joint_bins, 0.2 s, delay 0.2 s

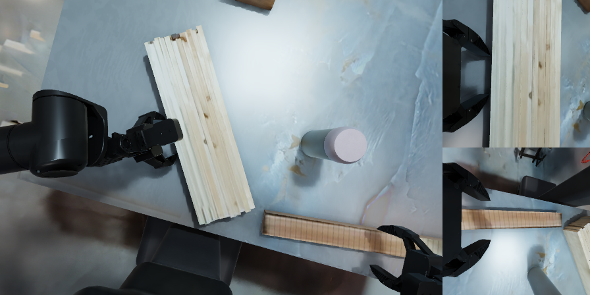R joints -83 -114 112 -110 -5 -19 61, 192 -460 64, -2 34 -94, 99 11 1, 94. L joints -48 59 -69 -128 78 67 20, 316 140 -2, 19 -29 -94, -84 -54 0, 94. Camera 349 9 688, -3 -2 -100, 27 -96 2

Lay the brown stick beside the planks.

129 134 134 129 130 131 121 145 128 128 128 128 128 128 128 255
